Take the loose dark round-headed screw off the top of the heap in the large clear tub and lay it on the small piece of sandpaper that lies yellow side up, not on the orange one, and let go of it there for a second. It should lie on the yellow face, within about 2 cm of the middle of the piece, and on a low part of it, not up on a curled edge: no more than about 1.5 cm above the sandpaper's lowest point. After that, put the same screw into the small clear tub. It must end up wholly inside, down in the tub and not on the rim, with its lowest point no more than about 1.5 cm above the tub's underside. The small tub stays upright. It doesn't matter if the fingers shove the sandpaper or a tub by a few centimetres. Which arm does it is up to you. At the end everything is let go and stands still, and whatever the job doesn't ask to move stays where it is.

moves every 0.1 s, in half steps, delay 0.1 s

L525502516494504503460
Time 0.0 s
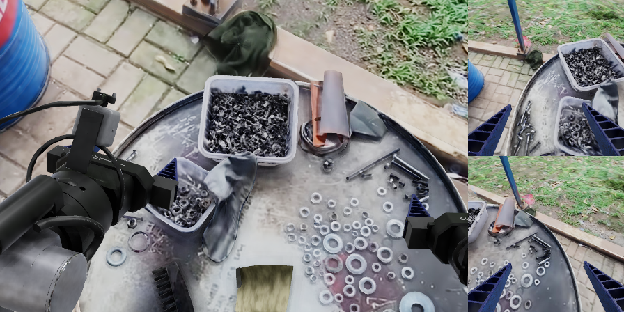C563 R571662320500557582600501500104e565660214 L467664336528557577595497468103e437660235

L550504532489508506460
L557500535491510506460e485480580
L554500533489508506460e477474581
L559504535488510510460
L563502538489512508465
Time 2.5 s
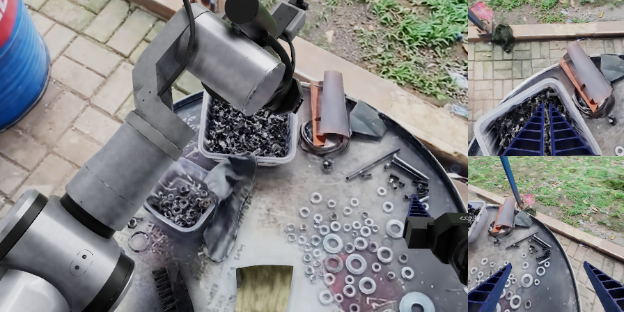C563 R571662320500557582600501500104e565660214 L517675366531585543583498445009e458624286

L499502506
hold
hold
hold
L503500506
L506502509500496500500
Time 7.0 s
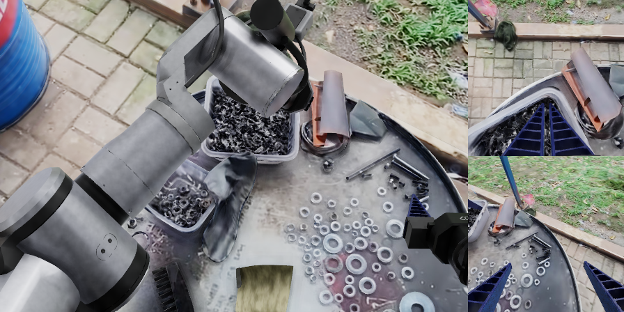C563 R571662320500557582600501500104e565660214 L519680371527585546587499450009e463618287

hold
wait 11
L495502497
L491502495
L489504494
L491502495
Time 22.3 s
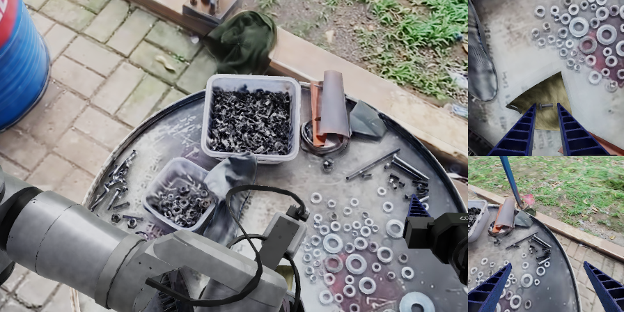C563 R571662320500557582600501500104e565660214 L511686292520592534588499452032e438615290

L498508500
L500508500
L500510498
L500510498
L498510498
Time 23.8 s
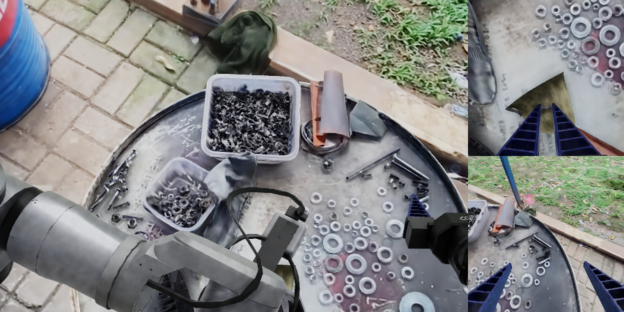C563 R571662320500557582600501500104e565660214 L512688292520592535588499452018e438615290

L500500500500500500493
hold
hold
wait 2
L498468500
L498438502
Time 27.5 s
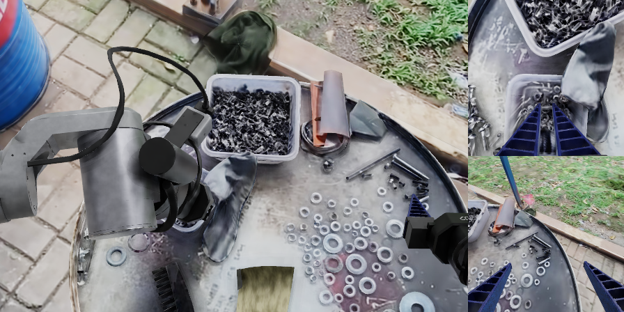C563 R571662320500557582600501500104e565660214 L482685328519592534588499452018e411606284

hold
hold
hold
L500498500500500500514
L500498500500500500511
L500498500500500500507
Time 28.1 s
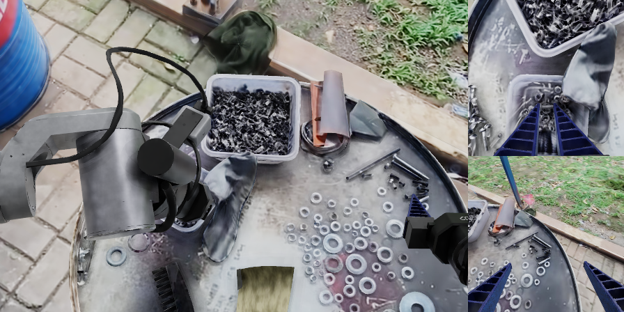C563 R571662320500557582600501500104e565660214 L482685328519592534588499452028e411606283

hold
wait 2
L497474496
L496448490
L496412489
L493392483
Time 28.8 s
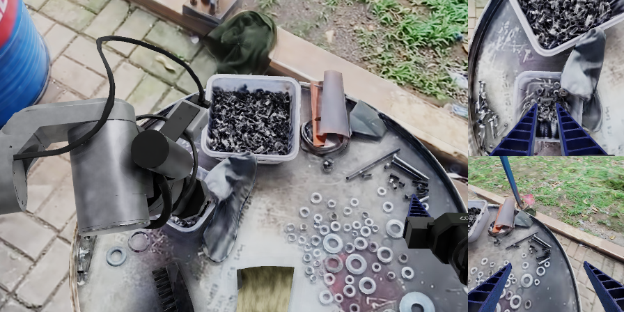C563 R571662320500557582600501500104e565660214 L481676325519593533588499452028e409602283

L497428492
L502476500
hold
hold
hold
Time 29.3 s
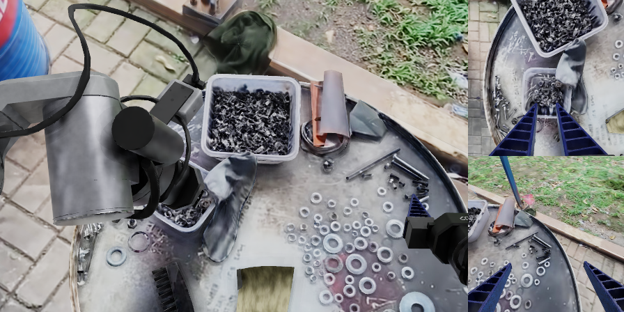C563 R571662320500557582600501500104e565660214 L481666324519592534588499452028e407596283

hold
hold
hold
hold
hold
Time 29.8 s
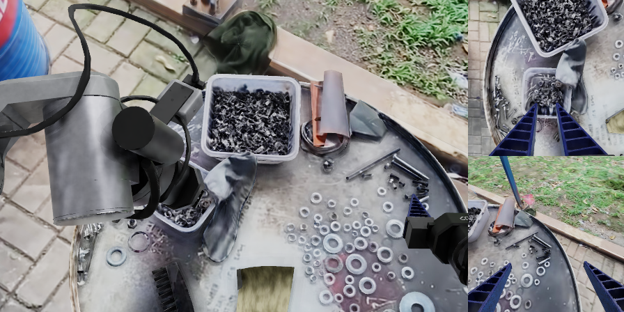C563 R571662320500557582600501500104e565660214 L481666324519592534588499452028e407596283

hold
hold
hold
hold
hold
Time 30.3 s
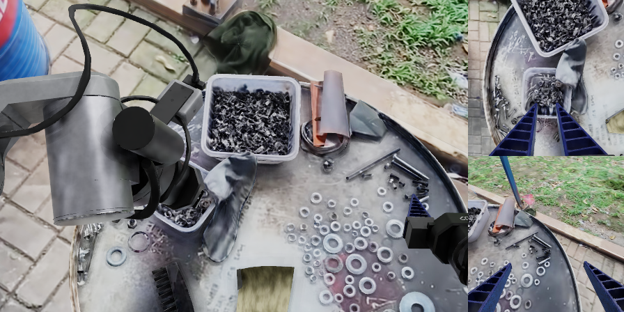C563 R571662320500557582600501500104e565660214 L481666324519592534588499452028e407596283

done
